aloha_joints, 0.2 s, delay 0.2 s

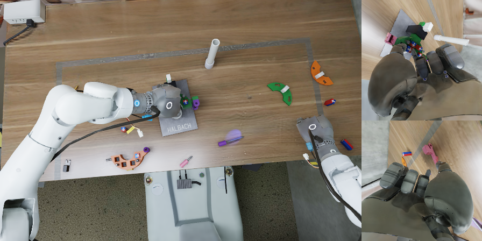R joints -108 -67 21 -128 -63 -16 36, 387 -435 61, 2 -54 -84, -100 3 -5, 23, tips -53 -145 234, -52 -174 233, -27 -142 136, -6 -143 132, 16 -145 128. L joints -4 45 62 -91 76 -62 1, 529 64 134, 41 11 -90, 12 -99 -7, 15, tips -45 157 224, -44 179 224, -21 153 128, -1 156 123, 20 157 118. Camera 347 29 888, 16 -2 -99, -11 -99 0
[-0.065, 0.793, 1.074, -1.588, 1.332, -1.079, 0.024, 0.15, -0.045, 0.157, 0.224, -0.044, 0.179, 0.224, -0.021, 0.153, 0.128, -0.001, 0.156, 0.123, 0.020, 0.157, 0.118, -1.885, -1.163, 0.365, -2.234, -1.104, -0.277, 0.633, 0.24, -0.053, -0.145, 0.234, -0.052, -0.174, 0.233, -0.027, -0.142, 0.136, -0.006, -0.143, 0.132, 0.016, -0.145, 0.128]

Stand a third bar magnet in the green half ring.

[-0.107, 0.803, 1.151, -1.576, 1.330, -1.041, 0.057, 0.00, -0.045, 0.157, 0.224, -0.044, 0.179, 0.224, -0.021, 0.153, 0.128, -0.001, 0.156, 0.123, 0.020, 0.157, 0.118, -1.885, -1.163, 0.365, -2.234, -1.104, -0.277, 0.633, 0.26, -0.053, -0.145, 0.234, -0.052, -0.173, 0.233, -0.027, -0.142, 0.136, -0.006, -0.143, 0.132, 0.016, -0.145, 0.128]
